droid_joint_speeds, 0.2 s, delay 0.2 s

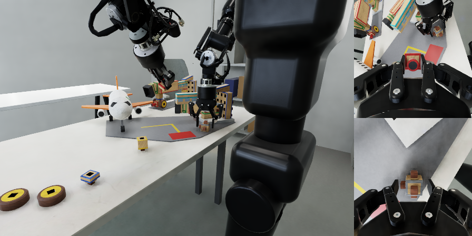R joints 89 0 -35 83 60 -33 -21, 275 -78 26, -1 2 -100, -94 -35 0, 61. L joints -105 51 47 -111 124 12 -5, 320 114 214, 27 -69 -67, -91 5 -41, 31. Camera -131 587 296, 62 -73 -29, -77 -64 0

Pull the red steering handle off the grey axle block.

[0.22, -0.55, -0.17, 0.74, -0.14, 0.33, 0.74, 0.29, 0.22, -0.11, 0.04, -0.04, -0.45, -0.27, 0.18, 1.00]
